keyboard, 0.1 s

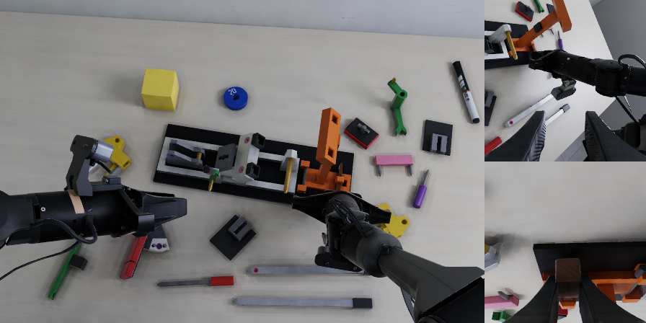R 174 913 328, 11 83 55, -98 1 18, 16. L -95 654 229, 83 49 26, 55 -72 -43, 31. Camera 951, 0 91 41, 100 0 0

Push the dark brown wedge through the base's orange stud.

R> z13
